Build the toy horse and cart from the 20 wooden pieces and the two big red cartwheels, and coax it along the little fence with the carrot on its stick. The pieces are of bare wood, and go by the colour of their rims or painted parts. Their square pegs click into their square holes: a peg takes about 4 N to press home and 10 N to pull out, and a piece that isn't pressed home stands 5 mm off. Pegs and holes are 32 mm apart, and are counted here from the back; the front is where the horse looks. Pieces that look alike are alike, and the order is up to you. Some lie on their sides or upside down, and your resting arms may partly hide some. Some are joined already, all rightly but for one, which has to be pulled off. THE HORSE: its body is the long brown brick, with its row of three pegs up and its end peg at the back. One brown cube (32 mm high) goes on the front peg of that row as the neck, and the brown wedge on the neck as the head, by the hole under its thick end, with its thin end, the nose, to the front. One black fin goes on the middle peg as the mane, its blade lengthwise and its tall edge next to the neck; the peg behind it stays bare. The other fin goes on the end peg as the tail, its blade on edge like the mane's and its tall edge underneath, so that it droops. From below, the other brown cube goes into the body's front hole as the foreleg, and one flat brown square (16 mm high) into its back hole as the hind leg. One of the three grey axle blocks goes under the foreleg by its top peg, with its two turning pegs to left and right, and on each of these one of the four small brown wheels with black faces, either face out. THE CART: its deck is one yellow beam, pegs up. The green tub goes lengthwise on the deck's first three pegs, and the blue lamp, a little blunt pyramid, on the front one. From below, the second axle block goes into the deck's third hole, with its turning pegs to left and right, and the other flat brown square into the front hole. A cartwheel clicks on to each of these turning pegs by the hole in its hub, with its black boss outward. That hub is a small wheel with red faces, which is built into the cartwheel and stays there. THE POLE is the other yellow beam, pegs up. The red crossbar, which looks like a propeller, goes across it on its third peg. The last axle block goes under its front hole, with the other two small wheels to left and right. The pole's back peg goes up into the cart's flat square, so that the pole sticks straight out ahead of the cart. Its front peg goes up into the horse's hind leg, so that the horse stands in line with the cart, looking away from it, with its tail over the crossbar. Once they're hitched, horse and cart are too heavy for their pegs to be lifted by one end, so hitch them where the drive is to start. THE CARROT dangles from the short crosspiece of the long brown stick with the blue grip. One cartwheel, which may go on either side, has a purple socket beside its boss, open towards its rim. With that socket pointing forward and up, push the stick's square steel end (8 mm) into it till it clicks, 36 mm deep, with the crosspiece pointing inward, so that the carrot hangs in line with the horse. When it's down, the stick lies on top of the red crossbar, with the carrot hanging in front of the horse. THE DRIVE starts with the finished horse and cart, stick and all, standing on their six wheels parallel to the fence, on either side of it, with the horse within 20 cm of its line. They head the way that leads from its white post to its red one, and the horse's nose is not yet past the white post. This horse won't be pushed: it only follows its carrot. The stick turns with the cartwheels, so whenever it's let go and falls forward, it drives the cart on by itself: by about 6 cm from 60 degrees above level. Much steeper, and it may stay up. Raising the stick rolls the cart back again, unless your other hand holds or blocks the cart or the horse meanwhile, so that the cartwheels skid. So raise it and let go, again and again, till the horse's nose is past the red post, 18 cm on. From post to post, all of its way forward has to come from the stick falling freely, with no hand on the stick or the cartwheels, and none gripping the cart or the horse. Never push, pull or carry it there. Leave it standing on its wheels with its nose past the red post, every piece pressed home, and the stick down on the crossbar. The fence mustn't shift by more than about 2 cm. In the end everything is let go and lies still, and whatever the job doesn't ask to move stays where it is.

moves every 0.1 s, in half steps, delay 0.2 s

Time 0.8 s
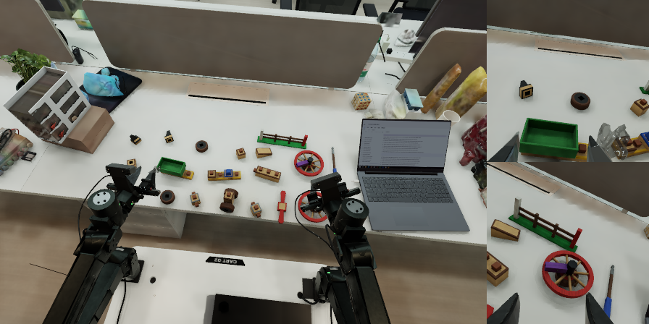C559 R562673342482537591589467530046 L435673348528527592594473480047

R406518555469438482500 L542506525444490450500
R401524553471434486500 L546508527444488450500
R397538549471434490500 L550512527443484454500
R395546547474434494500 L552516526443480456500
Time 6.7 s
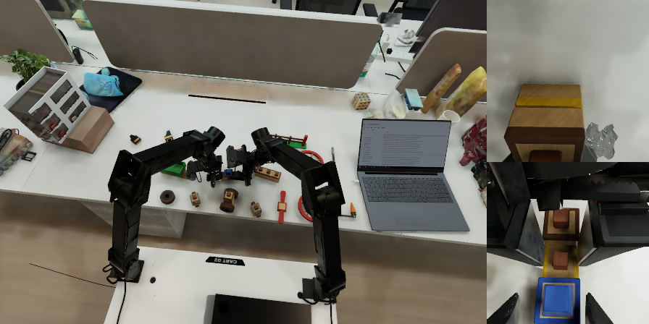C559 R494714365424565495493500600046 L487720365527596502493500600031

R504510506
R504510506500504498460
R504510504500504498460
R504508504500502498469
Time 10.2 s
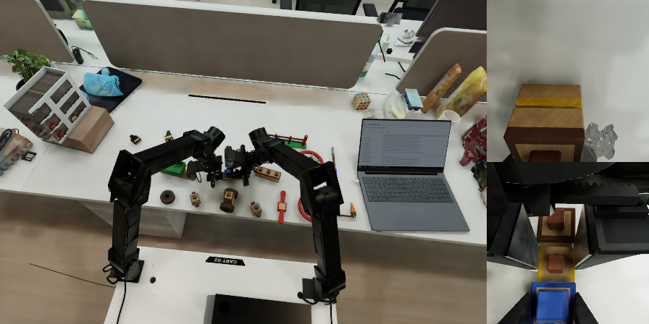C559 R494714366426567496494500600030 L487720365527596501493500600031

R486436495502492522490 L456552467486498525490
R486434495502492522490 L456554467486500525490
R484434495502492522490 L454554467486500525490
R484436495502492522490 L454552467486498525490
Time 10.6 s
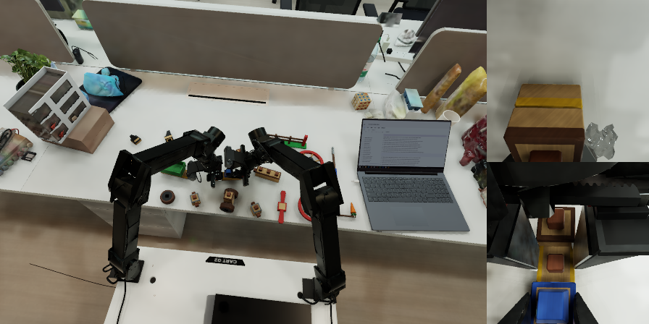C559 R494714366427568496495500600030 L487720365527596501494500600031

R484434495504492524490 L454552467486498525490
R484436495504492524490 L454554467486500525490
R482452497504492522490 L454554467484500525490
R480468497504492522490 L455554465484500525490
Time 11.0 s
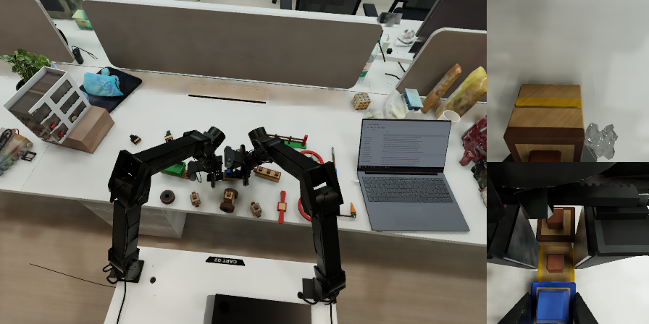C559 R494714366427568496495500600030 L488720365527596501494500600031

R480468497504492522490 L455552465486498525490
R480464497503492520490 L455552465486498525490
R480464497503492518490 L454554467486500525490
R480466497503492518490 L454554467484500525490
R480464497503494518490 L453554465484500525490
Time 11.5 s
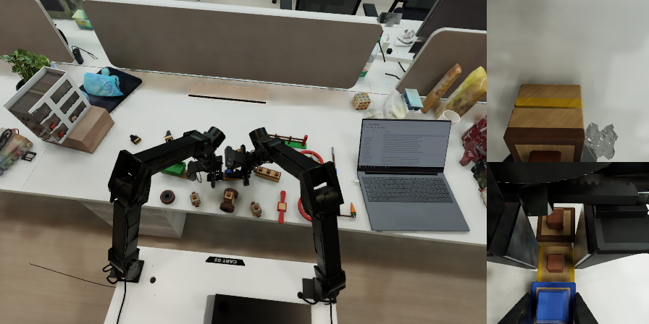C559 R494714366426567496494500600030 L488720365527596502494500600031

R480464497503494518490 L455552465486498525490
R480466497503494518490 L455552465486498525490
R480468497503492518490 L456554467484498525490
R482468497503494516490 L454554467484500525490
R482468497503494516490 L455552465486500525490
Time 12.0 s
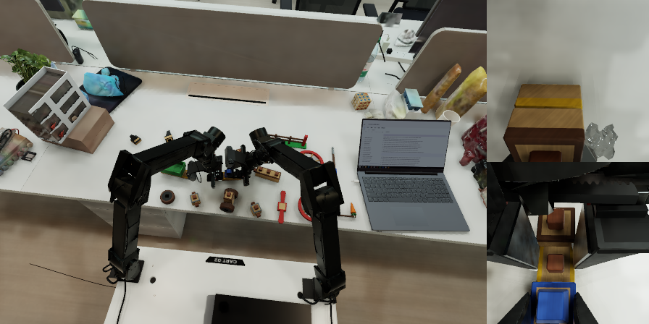C559 R494714366426567496494500600030 L488720365528596502494500600031

R482470497503494516490 L455552465486500525490
R484472497503494514490 L454552467486498525490
R484482497503496510490 L454552467484498525490
R505538492495502488490 L455554465484500525490
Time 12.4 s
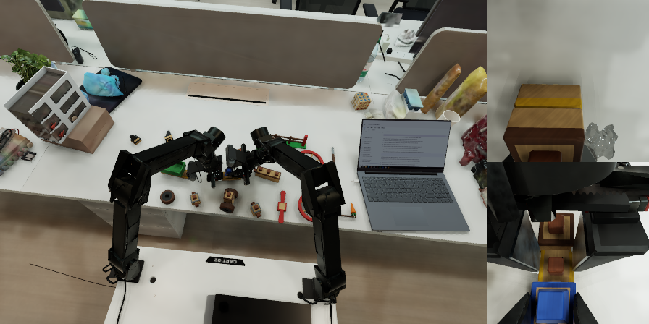C559 R490704367417555496490493599030 L487720365527596502492500600031

R522554494491506481490 L455552465484500525490
R522546498491508481490 L455552465486500525490
R516530501495506486490 L455552465486500523490
R508516501499504492490 L455552465486500525490
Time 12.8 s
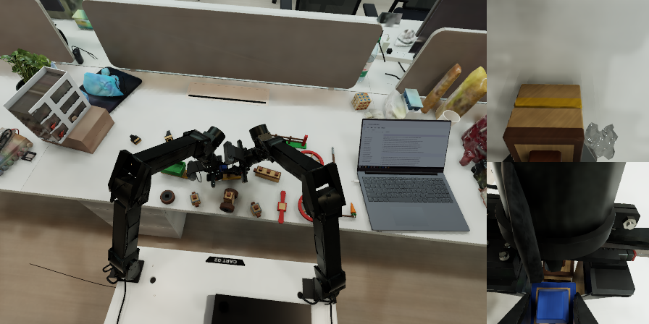C559 R490708365419558495491496599030 L487720365527596502493500600031

R504510502 L455552465484500525490
R502506502 L455552465484500525490
L455552465484500525490
L455552465486500525490
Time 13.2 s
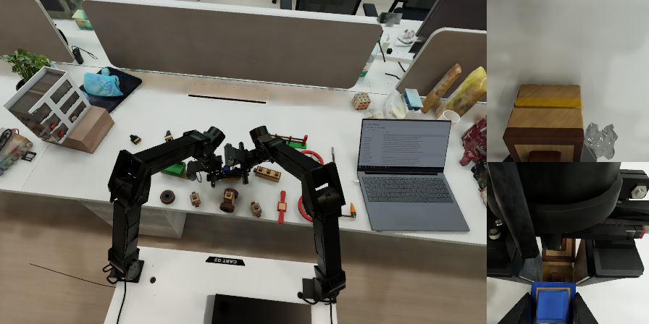C559 R492710366421561495492497600030 L487720365527596502493500600031

L455552465486500525490
L455552465484498525490
L466538474489500519490
L479522485495500512490
L487514493496500506490
L496504496500500502490
L498502498
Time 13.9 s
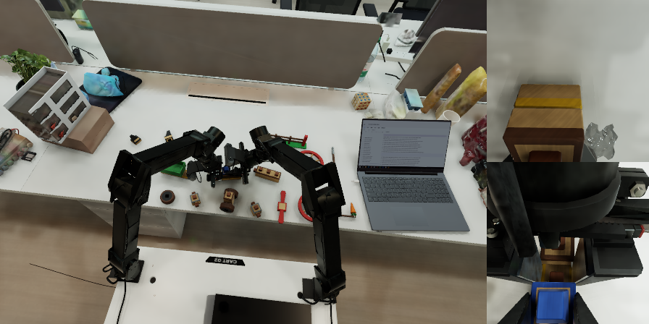C559 R492710366421561496492496600030 L487720365527596502493500600031

L500498500500500500490
L500500500500500500514
L500500500500500500507
hold
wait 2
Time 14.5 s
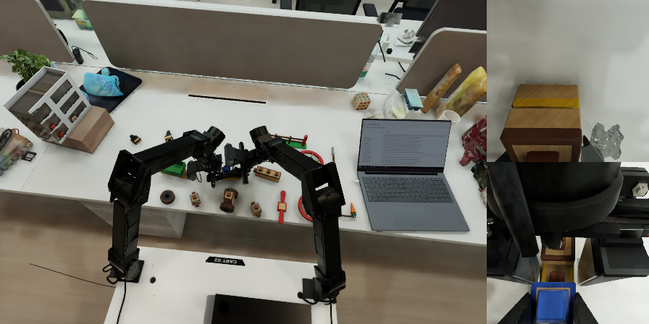C559 R492710366421561496492497600030 L487720365527596503492500600038

hold
L496484496
L492468497
R512490499 L484440501
R526480500 L478422504
R546458501 L462430507502494500500
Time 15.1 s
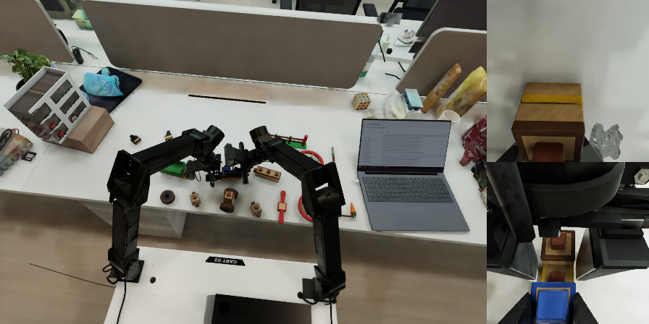C559 R492710366421561496492497600030 L486715365527596502492500600038

R556436502 L449448510502488500500
R524430502502500502490 L427448517502482498500
R490434499502500500490 L409442520504478498500
R444450498502506496490 L393444515504474498500
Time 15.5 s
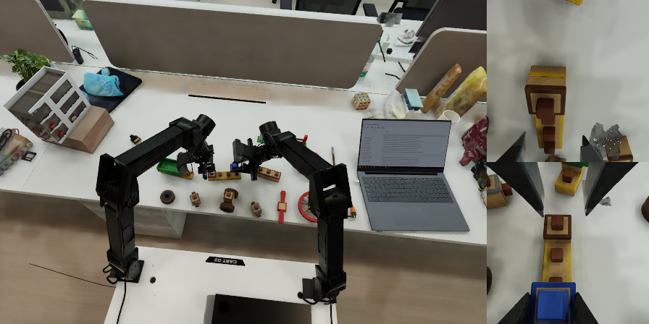C559 R501702368422562497494497600030 L477704368527596506485498599038

R420462502501514492490 L386448508502472498500
R396476507502524494490 L384456498502470498500
R387488514500530496490 L383464492500468498500
R387512514498532500490 L385476484500468498500
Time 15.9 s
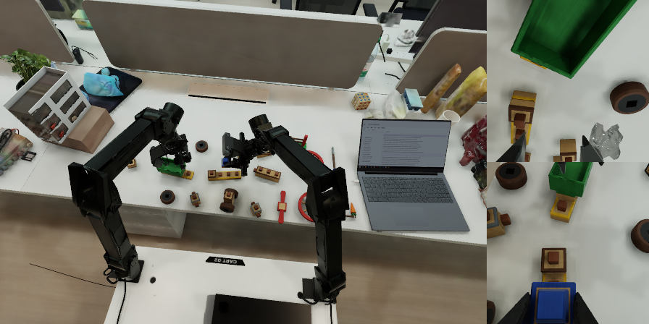C559 R486695367424565503500496600030 L454694371525596514465496593038

R390528510496532502490 L384486478498466498500
R408534508496530504490 L386498468498466498500
R424532505496526506490 L385510464496464498500
R451518509498520506490 L403518465496468498500
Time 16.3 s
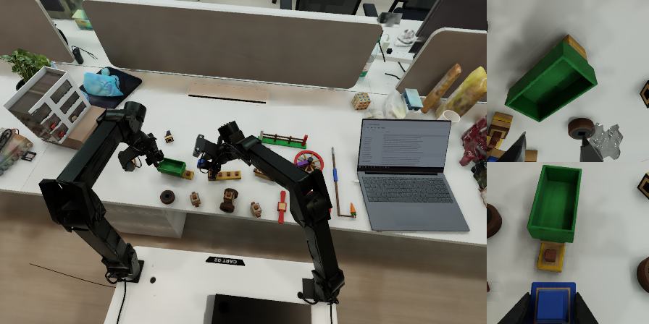C559 R464702367427566515519499598030 L427692366521596519440497580038

R470510508498514504490 L422522467498474498500
R484504505500506504490 L450516475500484498500
R488500501 L469510486500490498500
R490498499 L490502497
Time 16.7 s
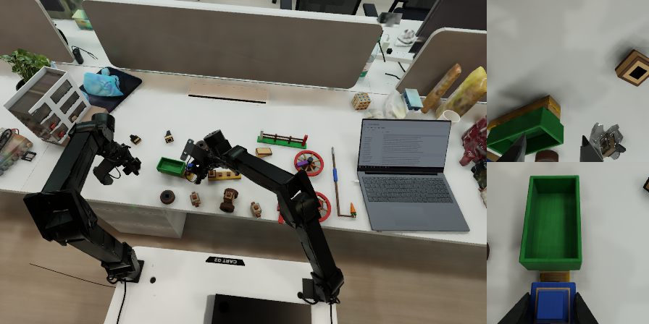C559 R458706367427566519526501597030 L413696360518597519428500569038

R492498497
R494496500 L504498500
R496496502 L504498500
R496494504 L504498500
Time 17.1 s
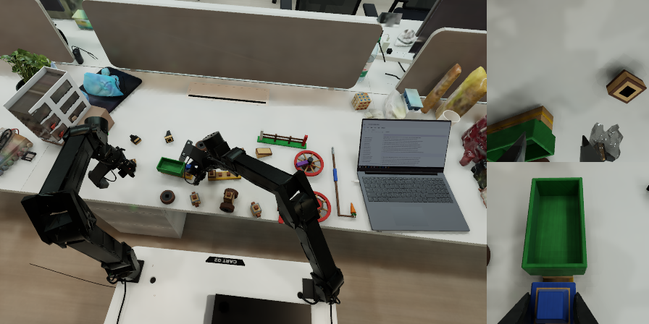C559 R457706366427565519526501597030 L411697360517597519426500568038

R496494502 L502496500
R498494502
R498494502
R498494502
